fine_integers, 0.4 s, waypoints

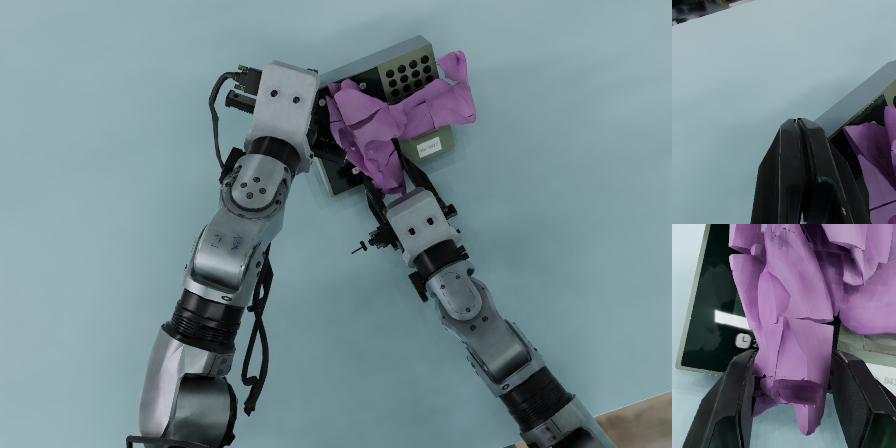R 354 -91 38, 96 19 -21, 22 -97 12, 36. L 449 -34 118, 75 -51 -41, -57 -82 -1, 0. Camera 168 18 847, 18 -5 -98, -27 -96 0
35401,-9123,3838,-23797,-3857,-19462,3631,44943,-3434,11772,22969,-7193,14822,0

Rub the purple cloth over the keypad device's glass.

35670,-6874,4770,-23540,-3998,-19606,0,44411,-3261,10441,23271,-7218,14329,1
